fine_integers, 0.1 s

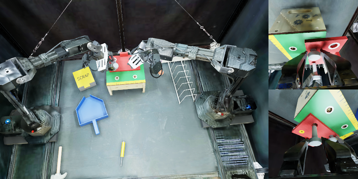R 242 -51 199, 29 28 -92, -69 72 0, 31. L 243 52 158, 1 -40 -92, 100 -1 1, 32. Camera -287 -20 983, 42 -2 -91, -9 -100 -2
24211,-5090,19904,-10300,25516,2195,3080,24344,5158,15801,19967,19797,-4047,3152

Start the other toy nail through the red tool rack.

24106,-4982,19656,-10332,25555,2114,0,24351,5172,15793,19968,19816,-4033,0
